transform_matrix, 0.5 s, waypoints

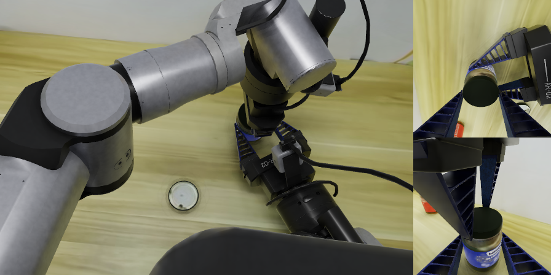R 425 -24 51, 82 57 -11, 57 -82 0, 57. L 423 -23 88, 1 1 -100, -97 -23 -1, 57. Camera 123 22 884, 30 4 -95, 12 -99 0
right matrix: 0.085 0.573 0.815 0.425 0.063 -0.820 0.569 -0.024 0.994 0.003 -0.106 0.051; gripper: 0.057
left matrix: 0.227 -0.974 0.007 0.423 -0.974 -0.227 0.005 -0.023 -0.003 -0.008 -1.000 0.088; gripper: 0.057

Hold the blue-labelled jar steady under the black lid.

right matrix: 0.100 0.572 0.814 0.424 0.075 -0.820 0.567 -0.025 0.992 0.004 -0.125 0.047; gripper: 0.042
left matrix: 0.229 -0.973 0.005 0.423 -0.973 -0.229 0.002 -0.024 -0.001 -0.006 -1.000 0.088; gripper: 0.072
